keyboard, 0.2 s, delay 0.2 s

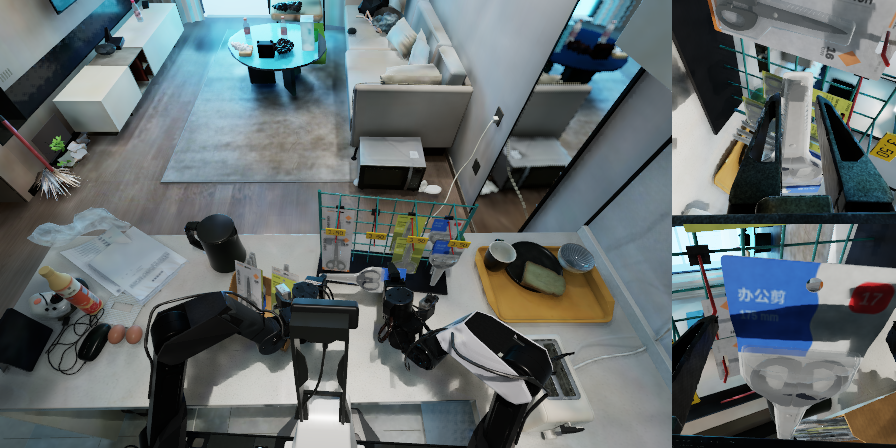R 149 784 418, -2 42 91, 1 91 -42, 101. L -20 786 426, 29 41 87, 0 -90 43, 19. Camera 1051, 1 79 62, 100 -1 0

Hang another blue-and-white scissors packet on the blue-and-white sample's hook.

R> x58 L> x19
